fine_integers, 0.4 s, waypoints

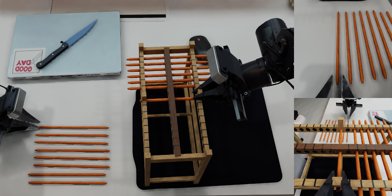R 360 -135 201, -2 86 -51, 100 1 -1, 12. L 393 271 26, -6 -81 -59, -100 6 2, 14. Camera 0 2 830, 49 -3 -87, -6 -100 1
35977,-13452,20084,-15807,-15912,-8909,1189,39262,27083,2618,16048,-16800,7935,1428

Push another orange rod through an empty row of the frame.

35967,-13467,20085,-15799,-15924,-8907,0,39482,26096,421,16025,-16838,7932,1402
